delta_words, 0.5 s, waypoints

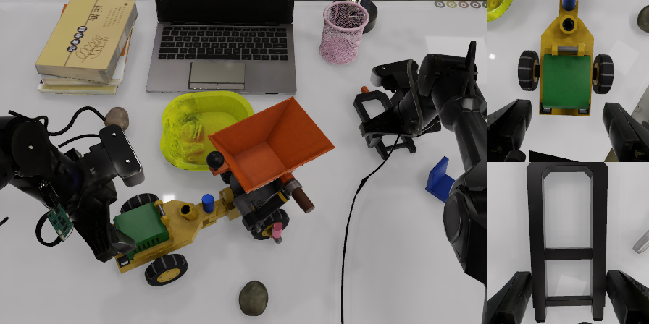R 269 709 541, -6 97 25, 97 0 25, 65. L -173 597 312, 28 95 12, 44 -2 -90, 63. Camera 726, 0 83 56, 100 0 0

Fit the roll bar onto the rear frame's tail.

R up 28 near 2 tipnear 1 close 41 L right 0 tipaway 0
